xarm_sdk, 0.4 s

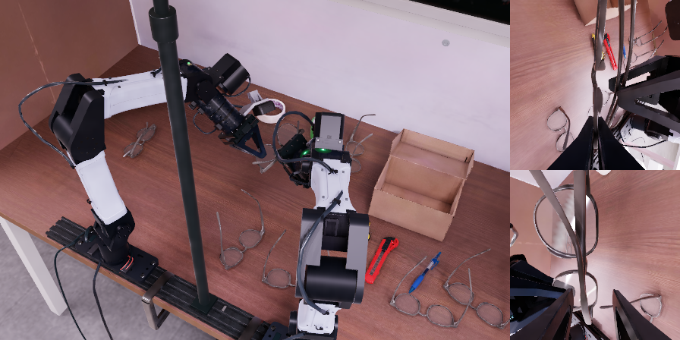R 299 -24 224, 37 73 -58, 6 -64 -76, 37. L 289 29 226, 11 -71 -69, -36 -68 64, 4. Camera -430 -374 1021, 60 35 -72, 50 -87 0
right.set_servo_cartesian([299.0, -23.6, 224.3, -127.4, -16.0, -14.9])
right.set_gripper_position(337)
left.set_servo_cartesian([289.3, 28.6, 226.5, 137.4, -19.3, -11.2])
left.set_gripper_position(33)

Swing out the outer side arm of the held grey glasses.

right.set_servo_cartesian([301.5, -15.3, 222.7, -126.2, -16.7, -15.5])
right.set_gripper_position(0)
left.set_servo_cartesian([289.3, 28.6, 226.5, 137.3, -19.4, -11.2])
left.set_gripper_position(0)
